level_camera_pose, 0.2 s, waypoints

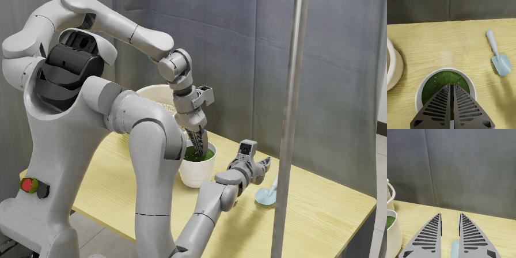R 205 1143 1579, 36 34 87, 92 0 -38, 44. L 28 1177 1666, 24 97 5, 69 -13 -71, 3. Camera 1289, 0 55 84, 100 0 0
R551786645536534587592500462044 L507794667524597505569487429003

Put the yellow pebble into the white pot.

R551786645536534587592500462045 L507794667524597505569486429016
